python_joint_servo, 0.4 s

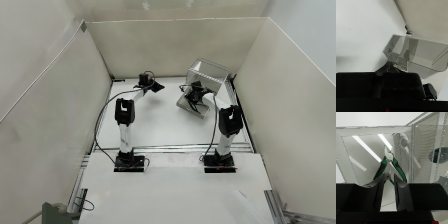R joints 20 107 82 -29 -3 -33, 441 -157 106, 54 24 -81, 72 -63 30, 22. L joints -11 128 100 -6 31 -66, 555 82 151, 61 -63 -47, 25 -41 88, 0. Camera -182 20 954, 52 2 -85, 0 -100 -2
right.servo_j([0.343, 1.873, 1.429, -0.500, -0.044, -0.580])
right.gripper.move(0.022)
left.servo_j([-0.201, 2.230, 1.753, -0.111, 0.534, -1.151])
left.gripper.move(0.000)

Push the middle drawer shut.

right.servo_j([0.332, 1.918, 1.398, -0.465, -0.065, -0.600])
right.gripper.move(0.033)
left.servo_j([-0.244, 2.123, 1.574, -0.023, 0.439, -1.176])
